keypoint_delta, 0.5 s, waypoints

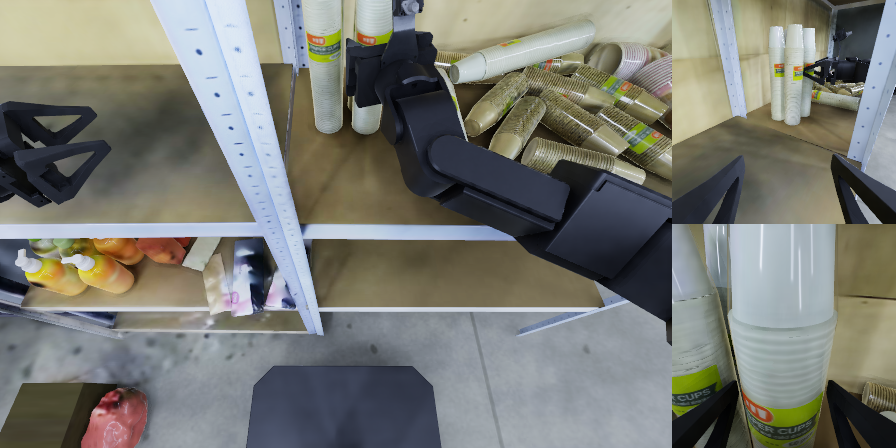R 54 245 440, -26 1 97, 97 -3 26, 68. L -302 262 280, 82 -1 57, 57 0 -82, 68. Base. Camera 406, 0 87 49, 100 0 0

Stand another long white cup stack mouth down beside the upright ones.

R536496458472543474472537501 L500500500503500496498501504 B500500502
